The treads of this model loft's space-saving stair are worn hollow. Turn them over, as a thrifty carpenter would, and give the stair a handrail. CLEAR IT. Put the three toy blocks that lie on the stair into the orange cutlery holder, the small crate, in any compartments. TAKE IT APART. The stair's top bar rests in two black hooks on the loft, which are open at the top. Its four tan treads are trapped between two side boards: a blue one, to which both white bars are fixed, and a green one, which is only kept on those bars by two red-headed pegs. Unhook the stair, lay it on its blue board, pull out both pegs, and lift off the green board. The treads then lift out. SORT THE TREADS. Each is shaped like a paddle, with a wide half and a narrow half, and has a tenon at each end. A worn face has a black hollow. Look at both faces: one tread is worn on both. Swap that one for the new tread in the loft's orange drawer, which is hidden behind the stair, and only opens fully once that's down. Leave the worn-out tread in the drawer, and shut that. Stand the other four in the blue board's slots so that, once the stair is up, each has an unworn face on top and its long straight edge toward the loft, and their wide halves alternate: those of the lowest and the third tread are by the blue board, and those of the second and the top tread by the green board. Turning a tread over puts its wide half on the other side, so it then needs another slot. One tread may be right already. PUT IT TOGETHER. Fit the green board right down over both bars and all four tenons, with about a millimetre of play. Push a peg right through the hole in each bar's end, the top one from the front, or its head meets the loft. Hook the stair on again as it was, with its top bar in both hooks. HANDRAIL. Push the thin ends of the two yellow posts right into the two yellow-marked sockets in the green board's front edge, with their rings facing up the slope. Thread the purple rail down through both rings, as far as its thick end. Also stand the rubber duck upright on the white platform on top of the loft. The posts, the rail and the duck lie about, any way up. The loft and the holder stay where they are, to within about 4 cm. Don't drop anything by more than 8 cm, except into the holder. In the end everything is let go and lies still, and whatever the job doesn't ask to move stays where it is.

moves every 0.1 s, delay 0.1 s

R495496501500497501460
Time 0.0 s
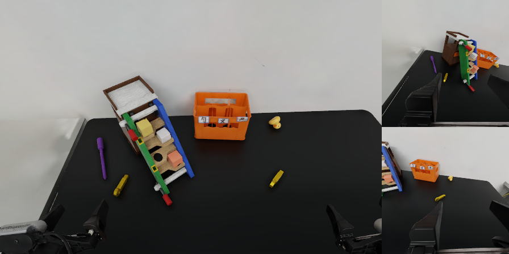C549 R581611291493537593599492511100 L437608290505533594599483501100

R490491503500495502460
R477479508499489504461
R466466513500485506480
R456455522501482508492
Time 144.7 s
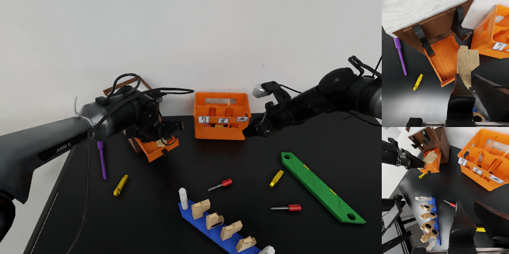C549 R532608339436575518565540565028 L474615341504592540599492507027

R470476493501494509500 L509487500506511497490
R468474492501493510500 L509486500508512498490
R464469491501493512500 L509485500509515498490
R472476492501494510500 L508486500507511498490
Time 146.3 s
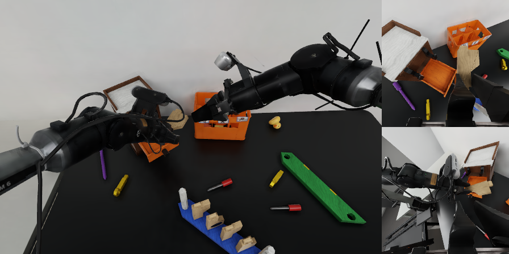C549 R498580327412548500529554579028 L478604339528575560588505453027

R492502502 L487483510525507505490
R494501502 L483485511526505506490
R495500502 L482485510527504506490
R495500502 L484483506528505506490
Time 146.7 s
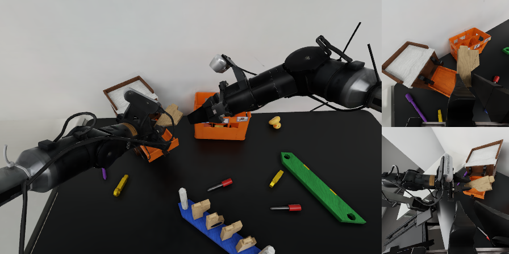C549 R496580327412548500529555579028 L473602341529562573583522449027

R495500502 L486481502528505505490
R495500502 L494480495527508502490
R495500501 L501479489526511502490
R495500501 L510479480524515499490
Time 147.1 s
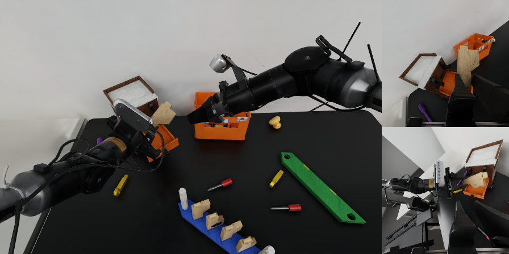C549 R496581327412548500529555579028 L469601340532543585577540451027

R495500501 L515480475521516496490
R495500501 L513482480515512495490
R495500501 L513483482511510495490
R496500501 L510485484509508495490
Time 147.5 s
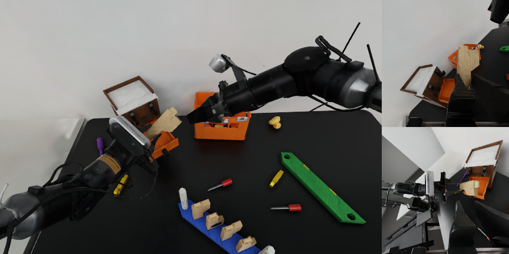C549 R496580327412547500529555579028 L473598333546527585569549447027

R498501501 L509487484508508495490
L509488486507507495490
L507488489506506495490
L505488492505504496490
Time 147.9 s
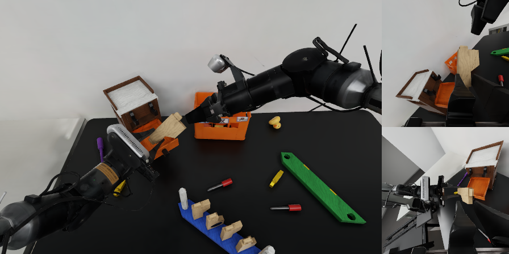C549 R495580328412547500529555579028 L475597328554521582566550444027

L504489493504503496490
L504490493504503497490
L504490492504503496490
L504490492504504496490
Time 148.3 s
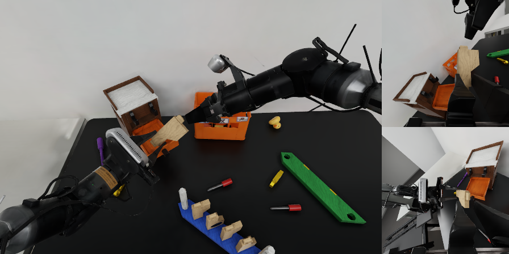C549 R495581328411547500529555579028 L477596326557519580564550442027

L503490495504503497490
L502490498503501497490
L501491499503500498490
L500492500503500497490
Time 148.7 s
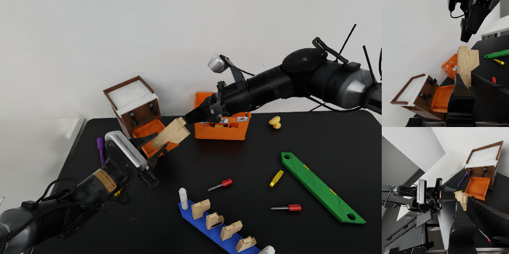C549 R495581328411546500529555579028 L478596324560517578563550441027

L500492500503499497490
L500491500503500498490
L500493501
L499493502
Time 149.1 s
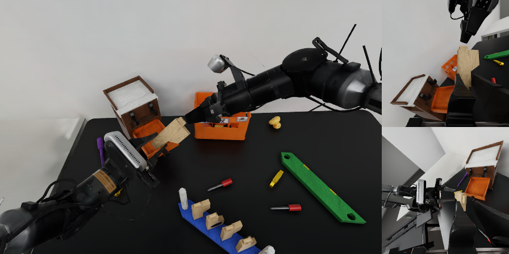C549 R495581328411546500529555579028 L478596324560516578563550441027

L500493501
L500493501
L500493501
L500493501
L500493501
L500493501
L500493501
L500494501
L500495501
L500496501
L500496501
L500496501
L500496501
L499496501
L499496501
L500496501
L500496501
L500497501
L499497501
R498502500 L500497501
R496503500 L500497501
R492506500500501501500 L500497501
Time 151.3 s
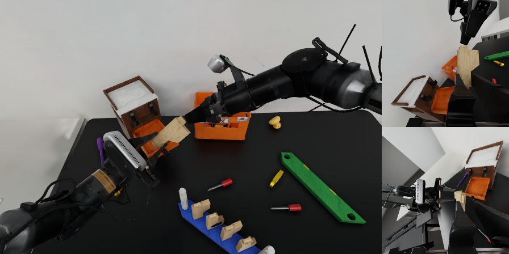C549 R495581328411546500529555578028 L478595324561515578564550441027

R488509500 L499497502
R491508499 L499497502
R491509499 L500497501
R492509498 L500497501
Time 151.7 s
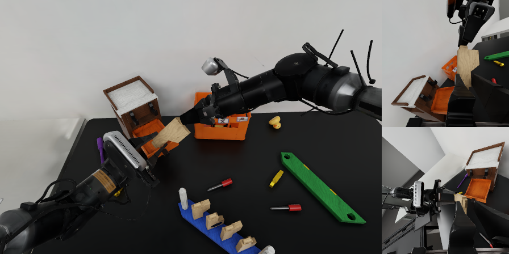C549 R492582328411545501529554579028 L478595324561515578564550441027

R491508498 L500497501
R492507498 L499497501
R492506499 L499497502
R492505499 L499497501
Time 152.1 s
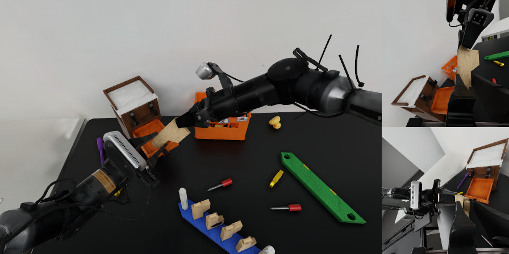C549 R489584328411546501529555578028 L478595324561515578564550441027

R494503499 L500497501
R495502500 L500497501
R495501500 L500497501
R496500500 L499497502
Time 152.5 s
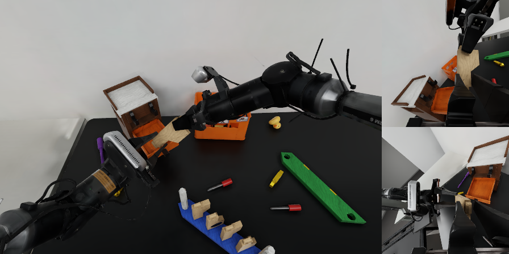C549 R488586328411546501529555578028 L478595324561515578564550441027

R498499500 L499497502
R499498500 L499498501
R499497500 L500497501
R499497500 L500497501
R499498500 L500498501
R499498500 L499498502
L499498502
R499498499 L500498501
L500498501
L500498501
L499498501
L499498502
L499498502
L500498501
L500498501
R500499500500500501495 L500498501
R500499500500500501495 L500498501
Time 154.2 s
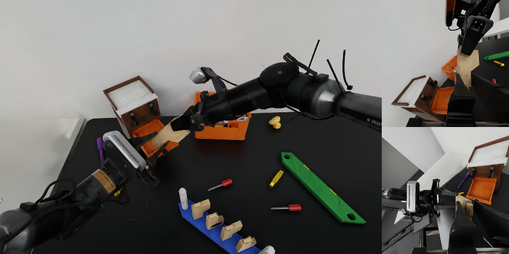C549 R487586328411546501529555578027 L478595324560515578564550442027

R501499500500500501490 L500498501
R501500500500500500490 L499498501
R501501500500500500490 L499498501
R501501500500500500492
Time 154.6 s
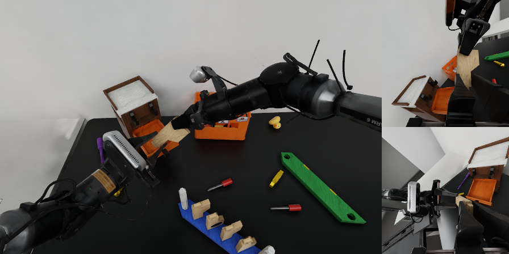C549 R486586328411545501529555578014 L478594324560514578564550442027

R501501500500500500494
R501501500500500500495
R501501500500500500495
R501501500500500500505
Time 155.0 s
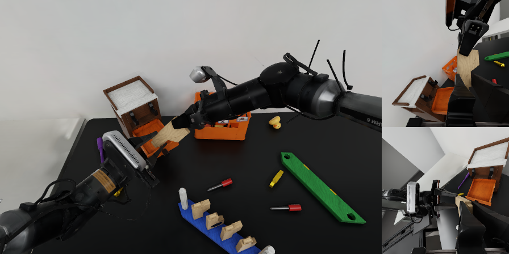C549 R486586328411545501529555578013 L478594324560514578564550442027

hold
hold
hold
L500500501500500499516
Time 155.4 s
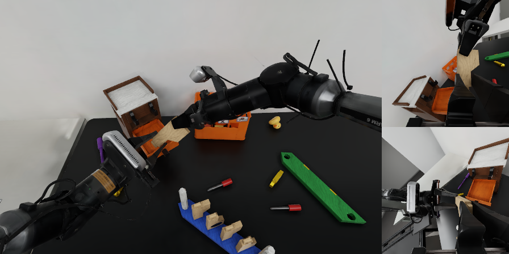C549 R486586328411545501529555578013 L478594324560514579564550442027

L500500501500500499516
L500500501499500499511
L500502500
L500503500
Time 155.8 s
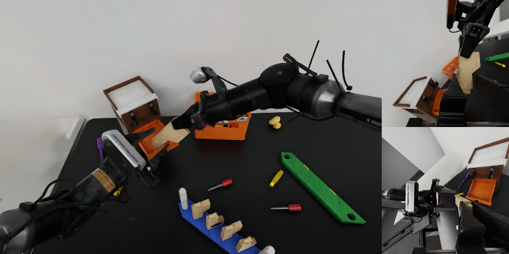C549 R486586328411545501529555578013 L478593324561513579564550442042

L500504500
L500504500
L496503494
R501500500 L491503489
R505501497502499498500 L488505483498500504500
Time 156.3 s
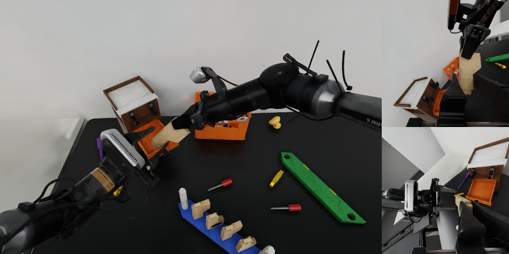C549 R486586328411545501529555578013 L477592324560511579565550443042

R510502495504497496500 L487511478496501508500
R519504491509494492500 L495517485495502515500
R528507488513491489500 L503524493494502520500
R535510484515488486500 L508527501495502524500
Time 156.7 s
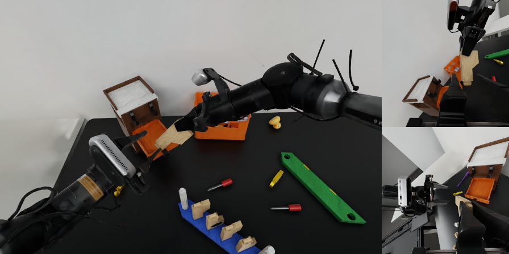C549 R489587326413548501529550582013 L474592319560516579561555443042

R538512482516487485500 L512524505496504526500
R538512482515487485500 L513520505497504527500
R538512483514487485500 L513520504497504526500
R530510487510490488500 L512521501497505527500
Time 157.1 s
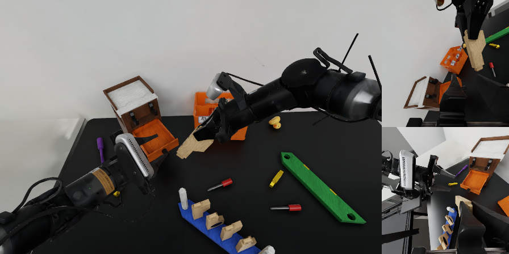C549 R500589321420560500524531592013 L479597320557533575541568439042

R524508490507492491500 L511520499496505527500
R515506494504495494500 L511519496496505527500
R509504497502497496500 L511518494496505527500
R506502498 L509517492496506527500
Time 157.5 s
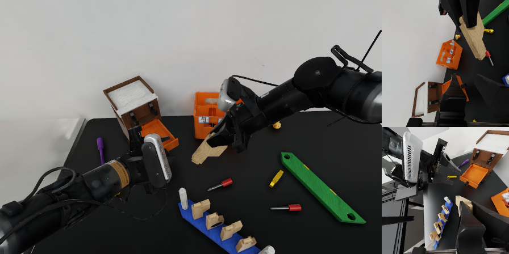C549 R506591319425567499519522596013 L483599320551548572517576437042

R504501499 L509516490496507527500
R504501499 L508514487496507527500
R504501499 L506512485496507527500
R504501499 L504509484497508527500
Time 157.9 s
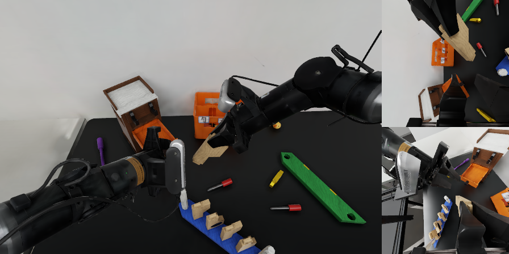C549 R507591319426567499519522596013 L488601317542562566492576435042

R504501499 L503508482497508527500
R504501499 L502507478496509527500
R503501499 L501506476496509527500
L499504474495510527500
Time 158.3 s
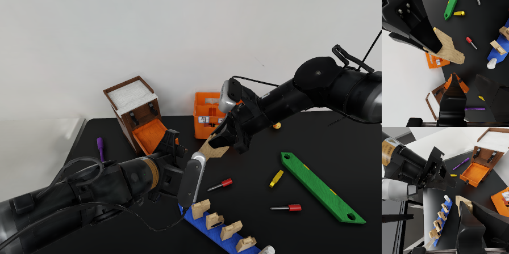C549 R507592318427568499518522596013 L490600312531572562466569437042

L497503472495510527500
L497504471495511526500
L497506472495511526500
L502515477495511526500
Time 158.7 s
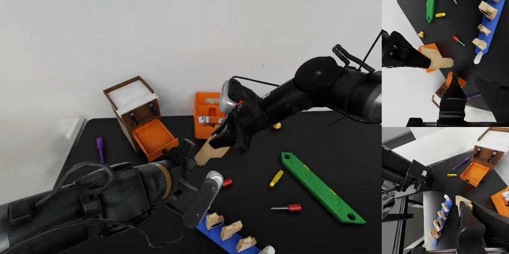C549 R507592318427568498518522596013 L492599304520580556442556441042

L506523482495512526500
L510531486495512526500
L512535488496513526500
L512536488496513526500
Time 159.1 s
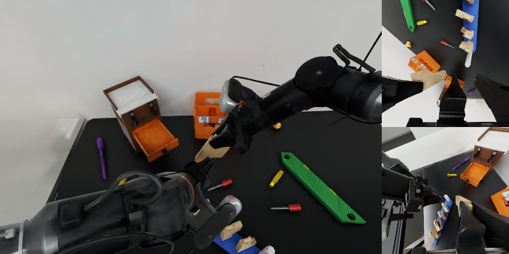C549 R507592318427568498518521596013 L496604298507586550424537447042

L511536489497513526500
L507534490498512525500
L504531492499511523500
L501525494500509519500
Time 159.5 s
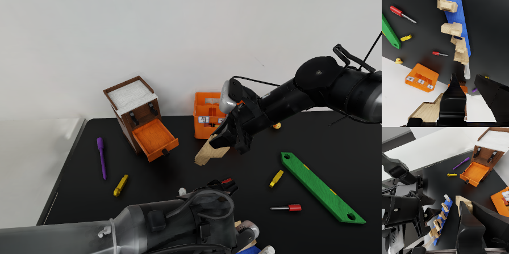C549 R507592318427568498518521596013 L502615294495589546411517457042

L497521499500507514500
L495517502501505511500
L494515503501504509500
L495514503501503508500
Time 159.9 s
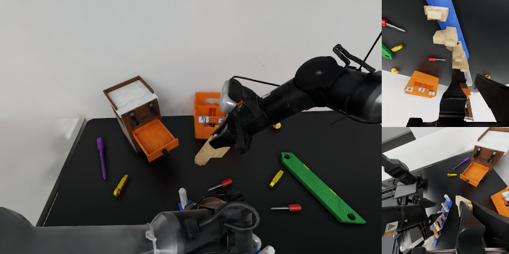C549 R507592318427568498518521596013 L504622294488588546407506463042

L495513503501503507500
L494510502501503506500
L494509503501502505500
L492511504500502505500
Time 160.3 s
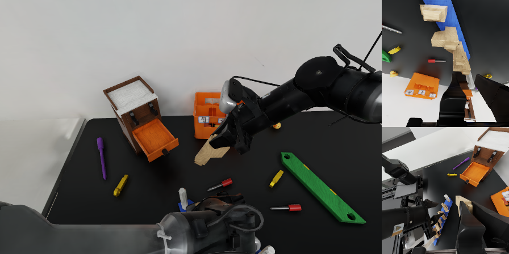C549 R507592318427568498518521596013 L504624294487588546407504465042

L491513505500501506500
L491511503500501506500
L490508502501501506500
L490506501501501505500
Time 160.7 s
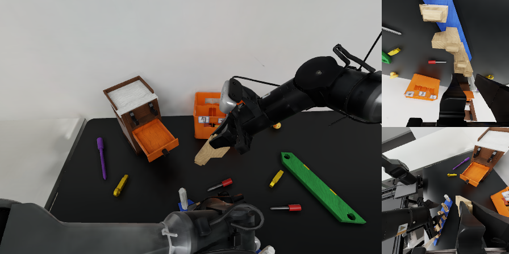C549 R507592318427568498518521596013 L505626295487588546406504465042

L491506501501501505500
L491506501500501505500
L491505501500501505500
L491505501500501505500
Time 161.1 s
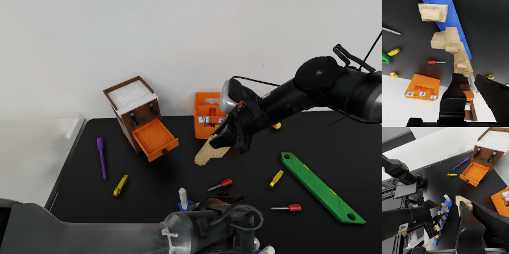C549 R507592318427568498518521596013 L504626295487588546406504466042

L491505501501501505500
L491505500501501505500
L491505500500501505500
L491505500500501505500
L491505501500501505500
L492505500500501505500
L492505500500501505500
L491506500500501505524
L490507500501501506524
L489510501501501506513
L488512501501501507500
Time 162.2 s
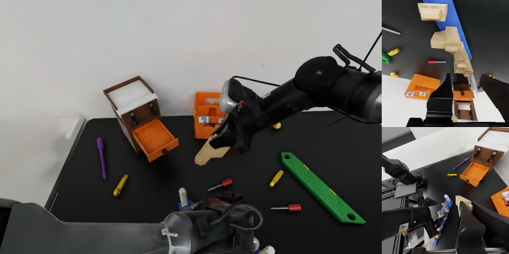C549 R507592318427568498518521596013 L504626295487587547406504466065

L488512501501501507500
L489511501501501507500
L490509501500500506500
L490507500500500506500
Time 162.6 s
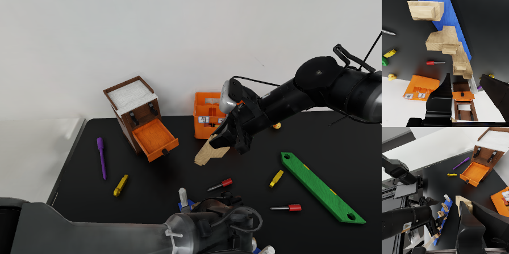C549 R507592318427568498518521596013 L503628295485587547406502467066

L491506500500500505500
L491505500500500505500
L491505500500500505500
L491505500500500505500
L492505500500500505500
L491505500500500505500
L492504500501500504500
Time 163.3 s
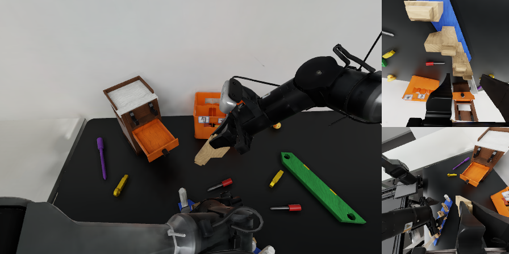C549 R507592318427568498518521596013 L503629295484587547406501467066

L492503500501500504500
L492503500501500504500
L492503500500500504500
L492503500500500504500
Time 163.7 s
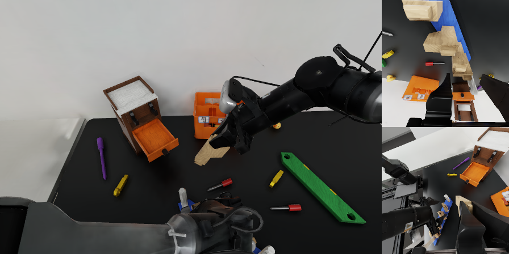C549 R507592318427568498518521596013 L503629295484587547406500467066

L492503500500500504500
L493503500500501504500
L493503500501501504500
L493503500501500504500
L494502500500500503500
L494502501500500503500
L494502500500500503500
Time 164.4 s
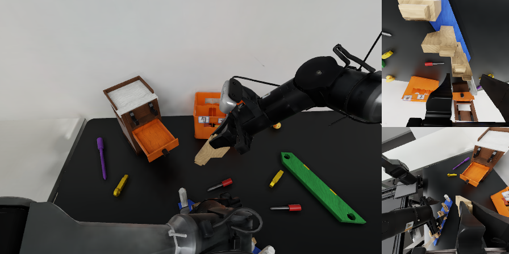C549 R507592318427568498518521596013 L503629295483587547406500467066

L495502500500500503500
L495502500
L495502500
L495502500
L495501500
L495501500
L496501500
L496501500
L496501500
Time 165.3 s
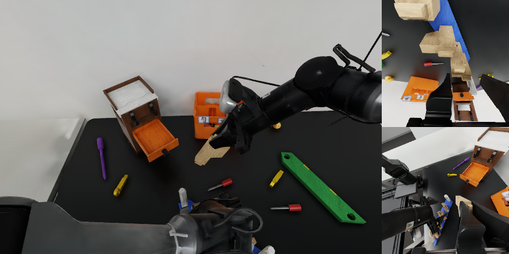C549 R507592318427568498518521596013 L502630295482587547406499467066

L496501500
L497500500
L497500500
L497500500
L498500500
L498500500
L498500500
L498500500
L498500500
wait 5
L501500501
L503500501501500498500
L504499501
L505499501500500497500
